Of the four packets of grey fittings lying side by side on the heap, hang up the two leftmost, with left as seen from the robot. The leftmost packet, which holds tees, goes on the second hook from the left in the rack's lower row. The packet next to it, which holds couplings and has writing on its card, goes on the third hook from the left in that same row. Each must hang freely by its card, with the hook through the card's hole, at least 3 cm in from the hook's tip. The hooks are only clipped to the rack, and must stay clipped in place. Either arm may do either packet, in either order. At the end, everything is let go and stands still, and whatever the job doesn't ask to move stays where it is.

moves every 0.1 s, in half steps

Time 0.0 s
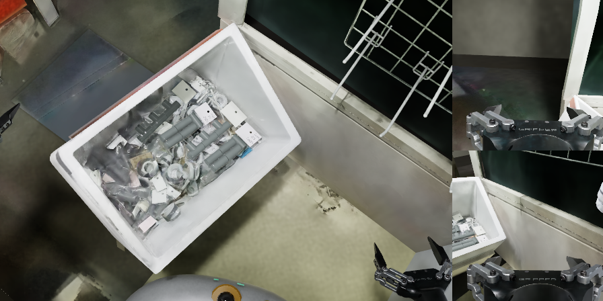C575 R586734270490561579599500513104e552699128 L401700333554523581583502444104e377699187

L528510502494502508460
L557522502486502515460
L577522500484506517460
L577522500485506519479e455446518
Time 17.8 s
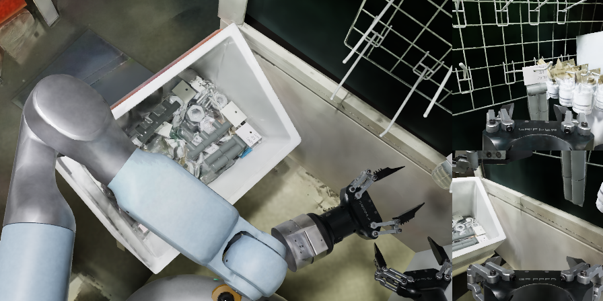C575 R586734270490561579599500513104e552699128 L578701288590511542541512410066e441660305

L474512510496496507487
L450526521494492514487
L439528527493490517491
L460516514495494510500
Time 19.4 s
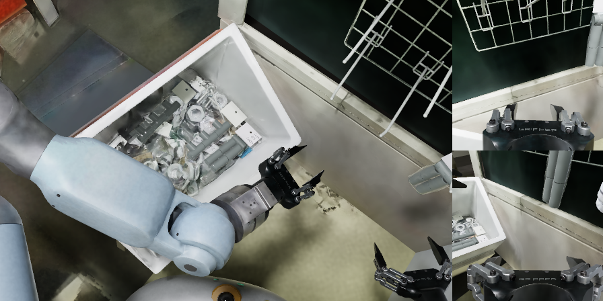C575 R586734270490561579599500513104e552699128 L539719304567552553554515417054e415648302

L462514518495494510500
L448526520493492517500
L440528529493490519500
L464516519497494511500
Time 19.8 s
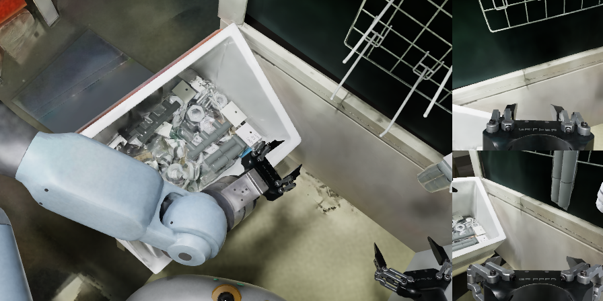C575 R586734270490561579599500513104e552699128 L530724308558561554557517419054e411645300

L460516520495492512500
L445526527493490517500
L438526536493488519500
L463516522495494512500
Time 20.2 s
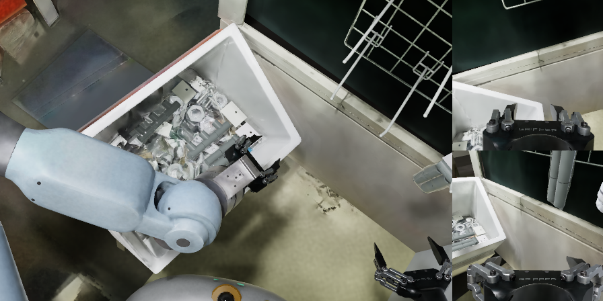C575 R586734270490561579599500513104e552699128 L520729312548570554560519422054e407643298

L463514522495494512500
L447526526493490517500
L441528534493488519500
L439528533491488519500
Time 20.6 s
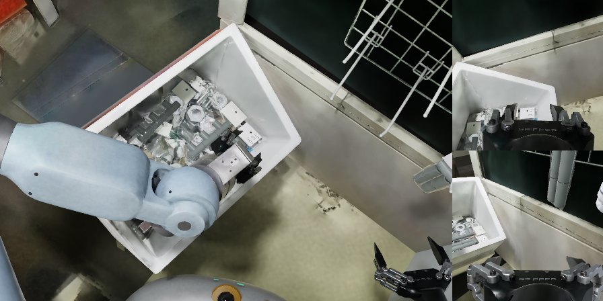C575 R586734270490561579599500513104e552699128 L511733315537577552562521424054e406641298

L437528534492488521500
L441524534494488521500e506470498
L443526532491490519500e511468501
L441528534491490519500
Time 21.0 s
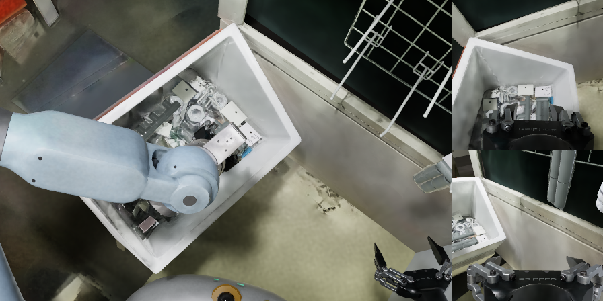C575 R586734270490561579599500513104e552699128 L499738320522585548564525427054e406636297

L440530535494488521500
L443534534494490521500
L448538535493490519500e530472508
L444540536493488517500e536466508
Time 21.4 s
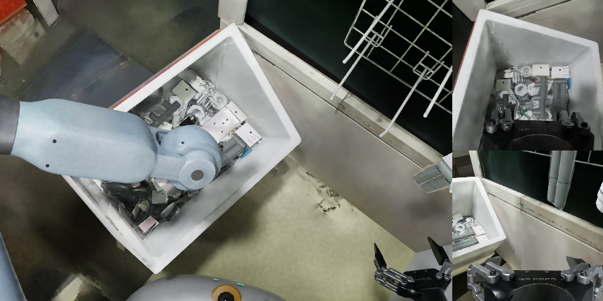C575 R586734270490561579599500513104e552699128 L488745325506590544565530430054e409633298

L464522528497494511500
L466526527497494511500
L461540529493494512500
L452550533492492515500e541488511
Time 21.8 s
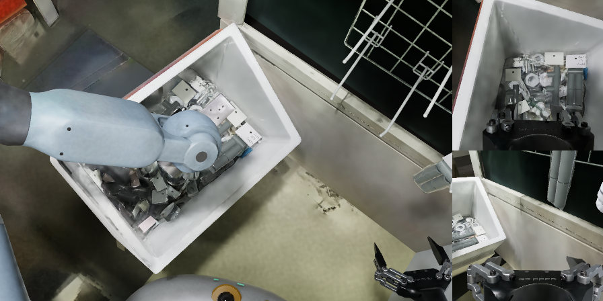C575 R586734270490561579599500513104e552699128 L479753331494592539566533432054e414632300

L467532523497494509500e544474508
L471528530500496508500
L466544533497494509500
L460558535495494512500e544514514
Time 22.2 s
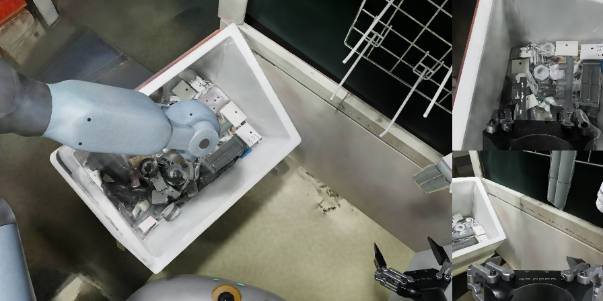C575 R586734270490561579599500513104e552699128 L473761336487592537566536434054e421631301

L475536522498496507500e545494509
L477534526498496507500
L474546533498496507500
L471558534498496509500
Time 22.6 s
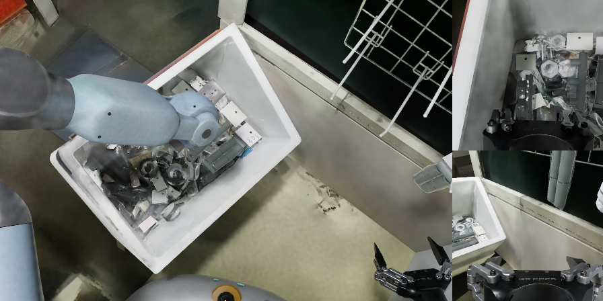C575 R586734270490561579599500513104e552699128 L468769342482592535566538435054e428633303

L479542521498498507500e536516508
L485532519499498504500e535506506
L484526522499498504500
L483528520
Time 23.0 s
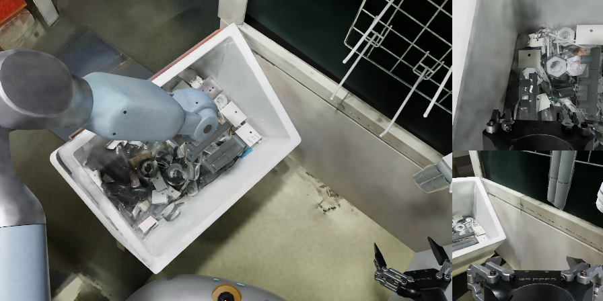C575 R586734270490561579599500513104e552699128 L465776345478592533566539435054e433637304

L488524514499498502500
L489520512
L492516509e520506502
L492514507499498502500e521502502
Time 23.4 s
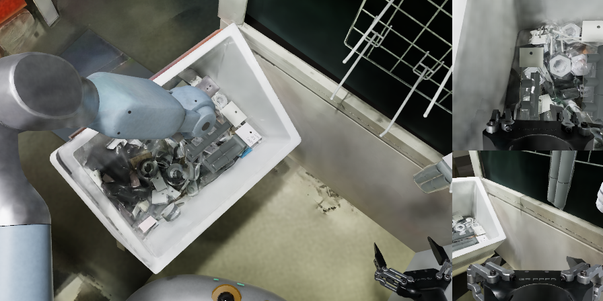C575 R586734270490561579599500513104e552699128 L463780347477592532566539436054e435640305

L494510508
L495512510
L494514506499500502500
L495508504
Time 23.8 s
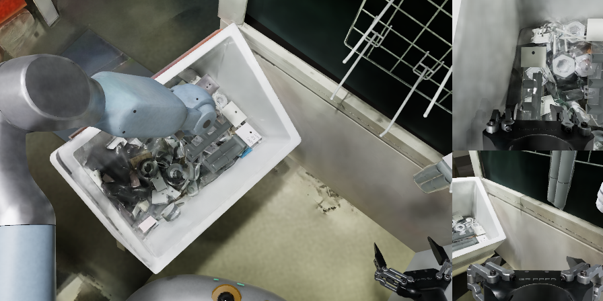C575 R586734270490561579599500513104e552699128 L462782348475592531566540436054e437641305

L499504502
hold
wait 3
L494522508
L488538514
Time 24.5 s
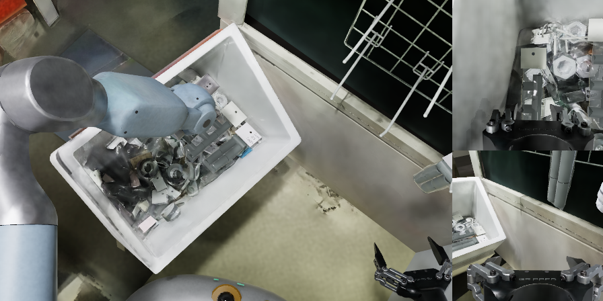C575 R586734270490561579599500513104e552699128 L461785350475592531565540436054e437643305

L485538511
L489530512
L493526512
L492524509
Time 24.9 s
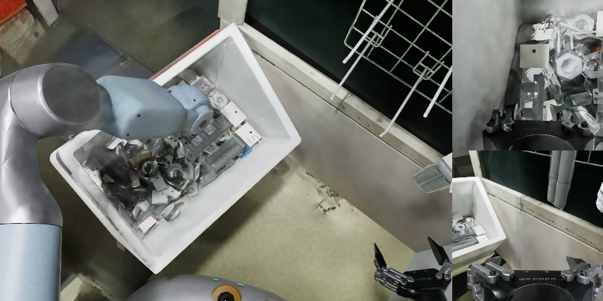C575 R586734270490561579599500513104e552699128 L459790351475592531565540436054e438648306

L495514506
L497510505
L498512507
L495514506
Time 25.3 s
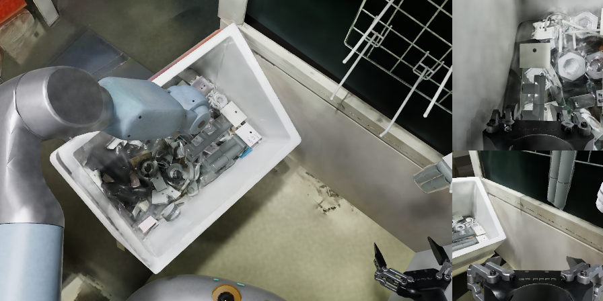C575 R586734270490561579599500513104e552699128 L458794352475592531566540436054e438651305

L495514506
L498514507
L497510505
L499504502502500499460
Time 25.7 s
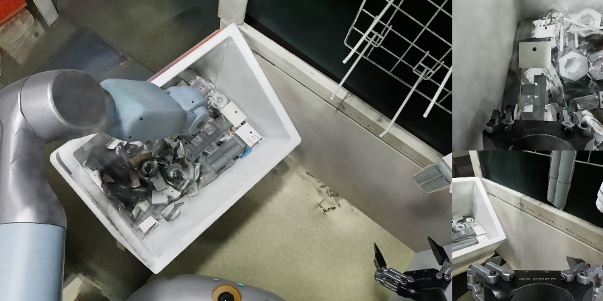C575 R586734270490561579599500513104e552699128 L458796353475592531566540436049e439653305

L501500502502500499460
L500500500500500500460
L500500500500500500460
L500500500500500500460
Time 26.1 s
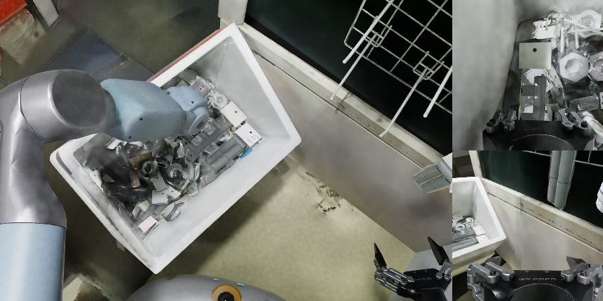C575 R586734270490561579599500513104e552699128 L458796353475592532566540436043e439652305

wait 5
L510472486502502499490
L522442475503502497490
L534426469503502495490
L534424469505504494490
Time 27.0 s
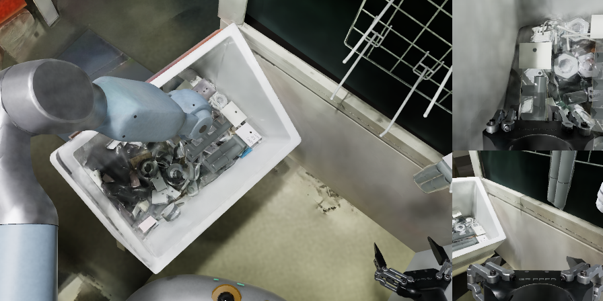C575 R586734270490561579599500513104e552699128 L461785349477591534565541436043e436643305

L541426464507508489490
L545426461509510487490
L554424458511514482490
L564422456514518477490
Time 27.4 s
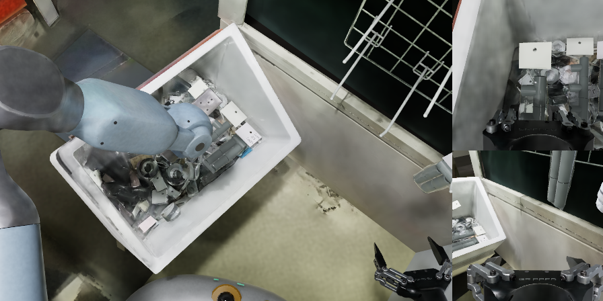C575 R586734270490561579599500513104e552699128 L471771342490590543564539434043e430632303

L565426451516520476490
L565428451516522476490e449468482
L563430452515520474490e449476482
L563430452515518474490
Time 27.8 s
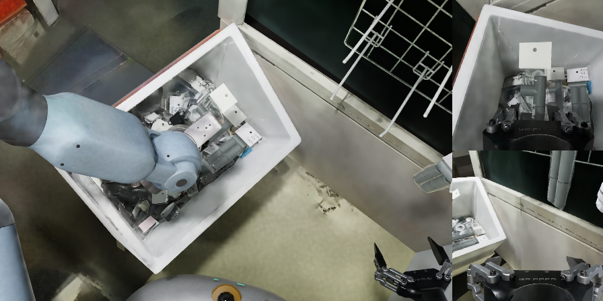C575 R586734270490561579599500513104e552699128 L482759336509584553562537430043e421625300

L563430452518520476490
L563430452518522476490
L559432453516520476490
L558432455516518476490
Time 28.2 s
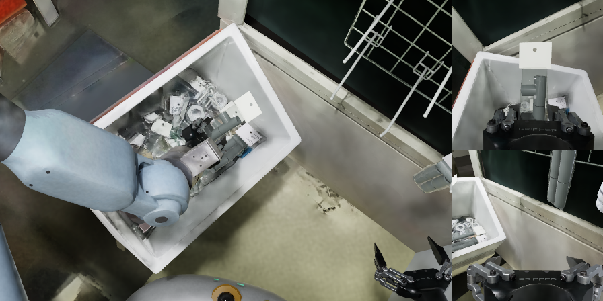C575 R586734270490561579599500513104e552699128 L495745328532573561557536426043e416622298

L558432455516520476490
L557432453516520476490e475504493
L556432456516518476490e478510496
L559434455515518474490
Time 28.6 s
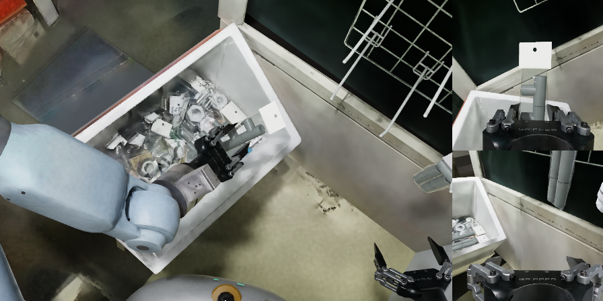C575 R586734270490561579599500513104e552699128 L509729319555555563552537423043e412622296

L559434455516520476490
L558434455516520476490
L562434456516518476490
L566434455514516479490
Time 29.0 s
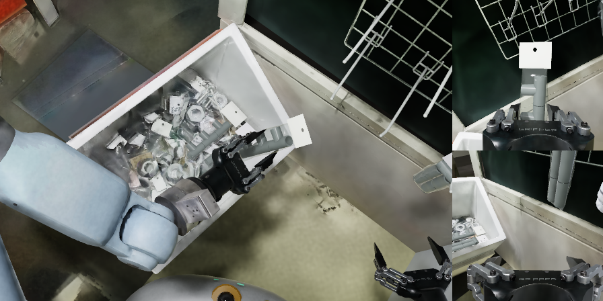C575 R586734270490561579599500513104e552699128 L522715312571536560548538421043e415624298

L573440457510508484490
L572446461507500488490e553530524
L562462469504498493490e548532519
L540478480
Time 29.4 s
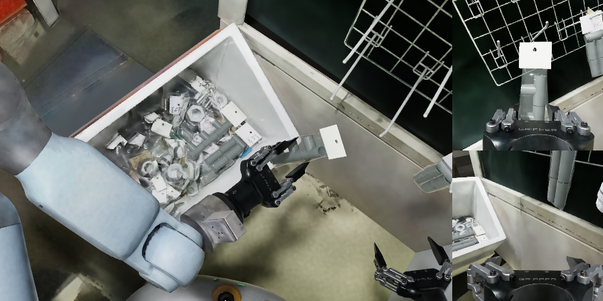C575 R586734270490561579599500513104e552699128 L534707305574528561550538422043e424628301

L528484487500496500490
L521486494
L521490494e512520507
L514492498500498500490e504524505
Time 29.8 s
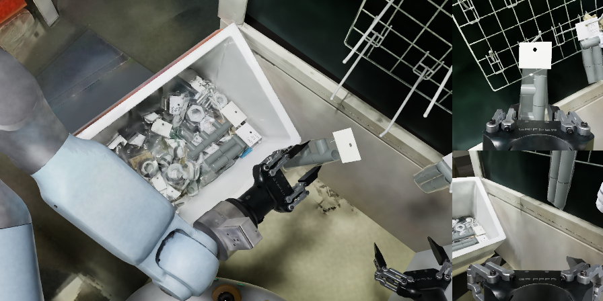C575 R586734270490561579599500513104e552699128 L538704304572529563551538423043e428630303

L512492498499496498490
L513492496
L513494496500496500490
L508494500
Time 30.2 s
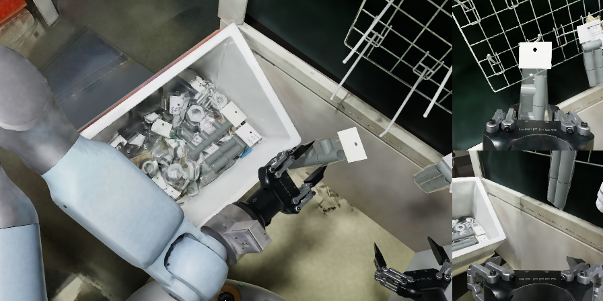C575 R586734270490561579599500513104e552699128 L540703303571528565554538425043e431633304

L508496498e494518502
Le488518502
hold
L499496504
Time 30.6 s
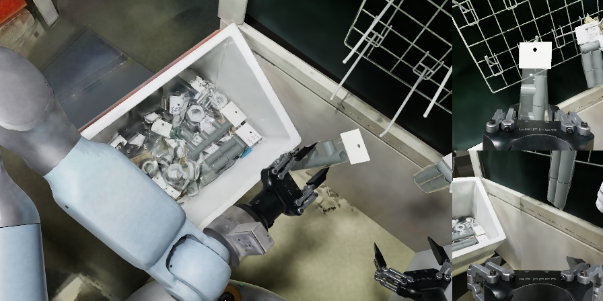C575 R586734270490561579599500513104e552699128 L541703302571529565553538424043e430635304

L499496504
hold
hold
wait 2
L510492499
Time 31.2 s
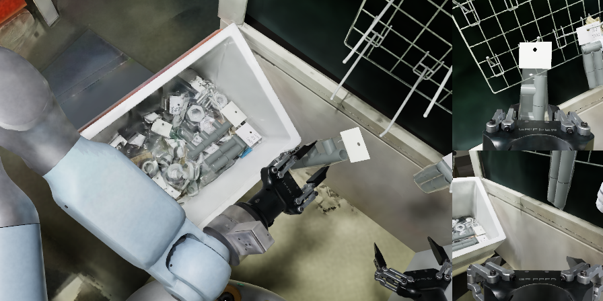C575 R586734270490561579599500513104e552699128 L541703303570529565554538425043e430635304

L521484500
L525480501
L523482501e502512501
L520490504e499518502
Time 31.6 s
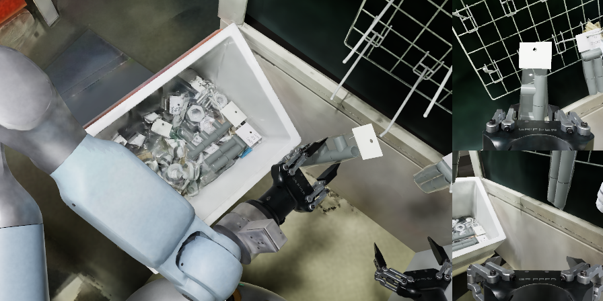C575 R586734270490561579599500513104e552699128 L544700303571528565554539425043e432634304

L518500505
L513504509
L514506506
L512506507e496520501
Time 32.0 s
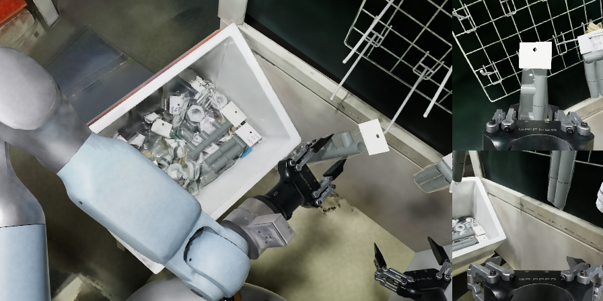C575 R586734270490561579599500513104e552699128 L548700305571528565554538425043e433637304

L512506507e494526502
L511508507
L511506507
L509506503
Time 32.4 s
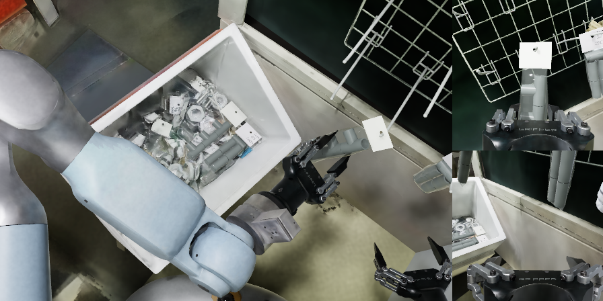C575 R586734270490561579599500513104e552699128 L549701307570528565554538425043e433640305

L506502500
L503502497e494514500
L503500497e494512500
hold
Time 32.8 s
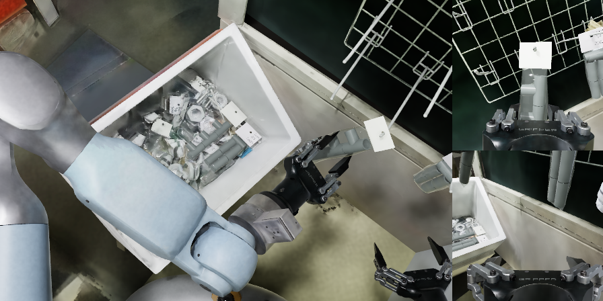C575 R586734270490561579599500513104e552699128 L550701307571528565554538425043e432642305

hold
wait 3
L504504501
L509506503499500498490
L509504503
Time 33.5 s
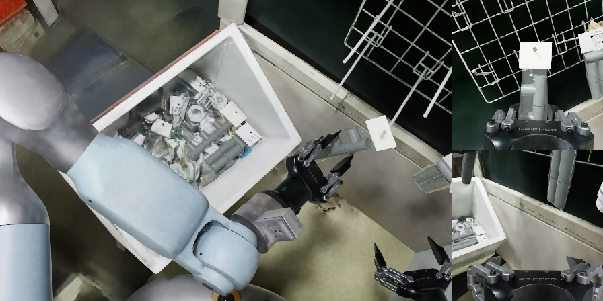C575 R586734270490561579599500513104e552699128 L551702307571528565554538425043e433643305

L510506505499496496490e502532501
L512506505498494494490e505542503
L509510503497496497490
L510506505497496497490
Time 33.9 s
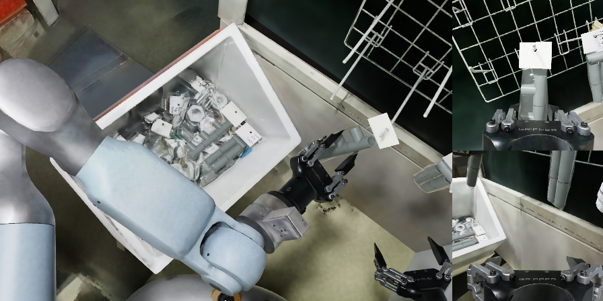C575 R586734270490561579599500513104e552699128 L553703308570527567557535426043e434649305

L512504507498494494490
L512506507498494492490e508546500
L512506507496494493490e506548498
L509508508496492493490
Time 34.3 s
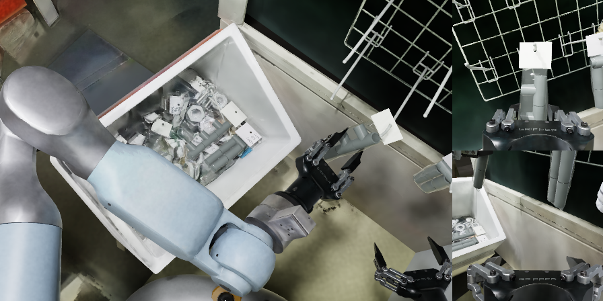C575 R586734270490561579599500513104e552699128 L555704309568525568561531427043e436654305

L511506507498492492490
L512508505496494493490
L512506507496494495490
L512504507498492494490
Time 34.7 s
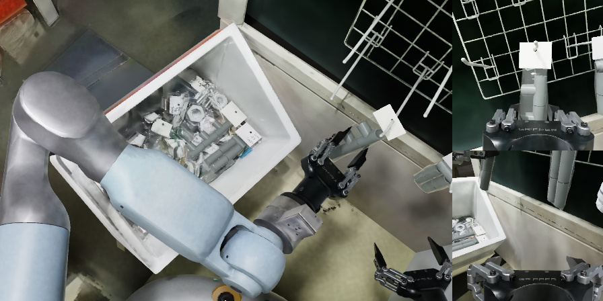C575 R586734270490561579599500513104e552699128 L558705311566523572567526430043e440659305

L509502503499496496490
L507504504499496496490
L509502508498494494490
L512506507496494495490
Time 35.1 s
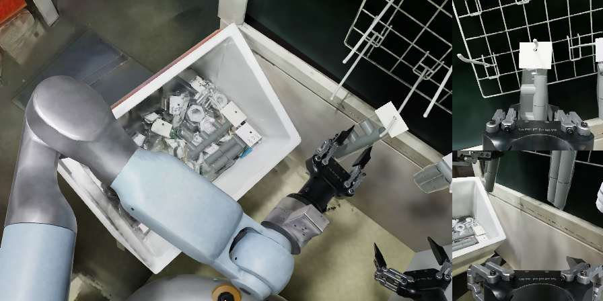C575 R586734270490561579599500513104e552699128 L560706311564522573569524432043e442662305

L507502504
hold
hold
hold
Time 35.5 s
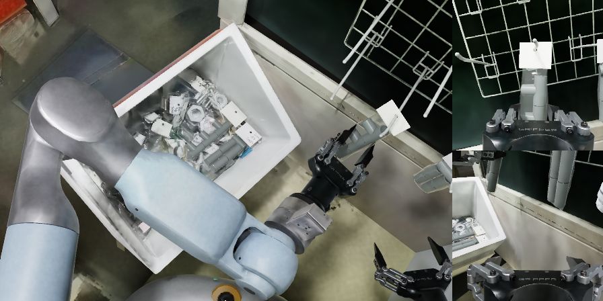C575 R586734270490561579599500513104e552699128 L561707312563522574571522433043e444663304

L500500500500500500524
L498500499500500500524
L496496495500502500521
L493494492500504500507
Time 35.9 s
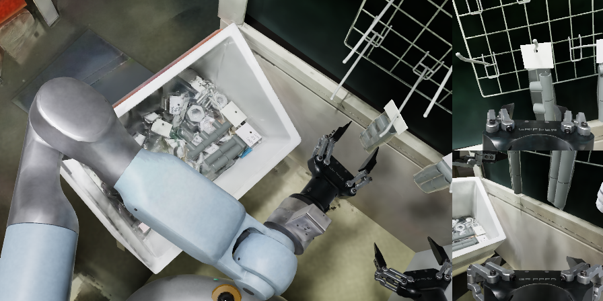C575 R586734270490561579599500513104e552699128 L560706311564522574570522432065e442662304

L485486484500508500500
L477478478502512499500
L468468472502516499500
L462466472500518500500
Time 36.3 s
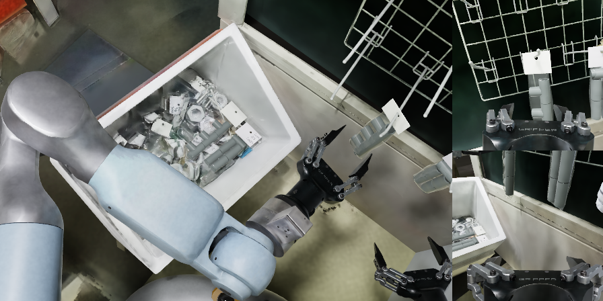C575 R586734270490561579599500513104e552699128 L556702307570522568564522426066e433657304

L454460478501520502500
L448458487501522502500
L465472494502514499500
L487490498
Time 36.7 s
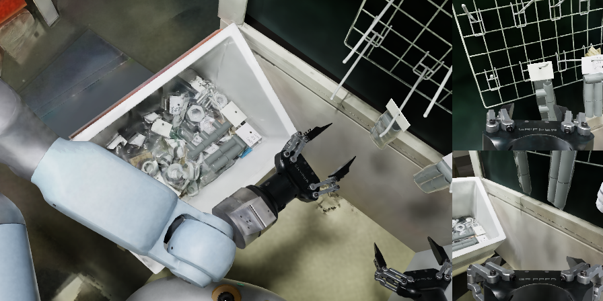C575 R586734270490561579599500513104e552699128 L548695306577521560556522420066e417649302

L499502496
hold
hold
hold
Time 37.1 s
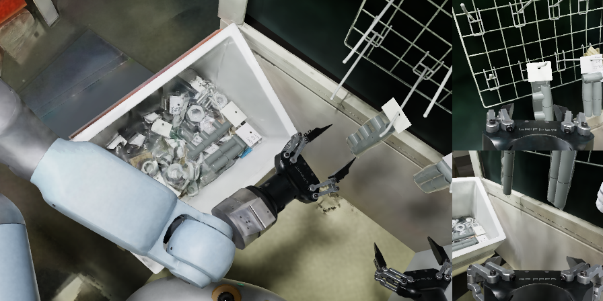C575 R586734270490561579599500513104e552699128 L548695305578521559555522420066e417649302

hold
hold
hold
hold
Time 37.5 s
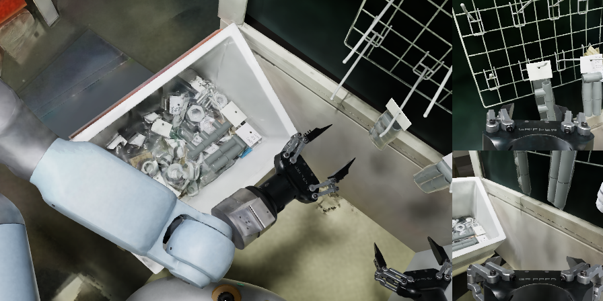C575 R586734270490561579599500513104e552699128 L548695305578522559555522420066e417649302

hold
hold
hold
hold
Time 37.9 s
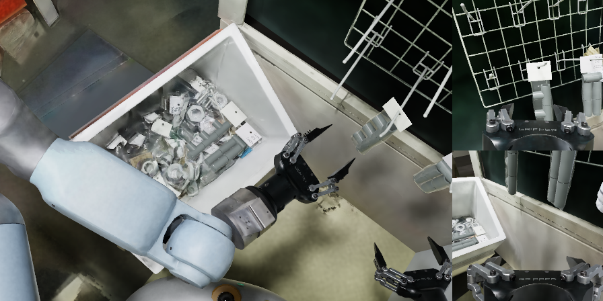C575 R586734270490561579599500513104e552699128 L548695305578522559555522420066e417649302

hold
hold
hold
hold
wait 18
done
